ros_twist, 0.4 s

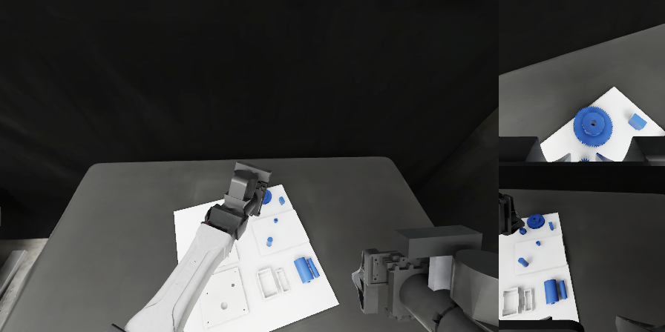R 338 -250 213, 73 0 -69, 1 -100 2, 74. L 603 -44 53, 72 -35 -60, -43 -90 0, 29. Camera 269 -7 642, 63 -4 -77, -6 -100 1

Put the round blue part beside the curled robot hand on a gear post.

right_twist: {linear: {x: 0.000, y: 0.000, z: 0.000}, angular: {x: 0.00, y: 0.00, z: 0.00}}
right_gripper: {position: 0.074}
left_twist: {linear: {x: -0.006, y: 0.003, z: -0.023}, angular: {x: 0.03, y: 0.04, z: 0.00}}
left_gripper: {position: 0.029}
